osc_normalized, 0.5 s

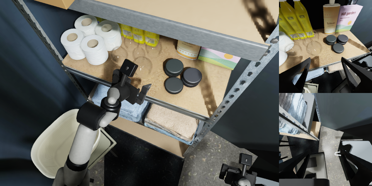R 359 -287 -219, 56 -7 -83, -13 -99 0, 89. L 564 148 135, 76 -43 -48, -49 -87 -1, 89. Base. Camera 203 51 743, 45 13 -88, 14 -99 -7

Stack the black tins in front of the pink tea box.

[0.000, 0.000, 0.000, 0.000, 0.000, 0.000, -0.98, 0.000, 0.000, 0.000, 0.000, 0.000, 0.000, -0.98, 0.138, -0.061, 0.000]
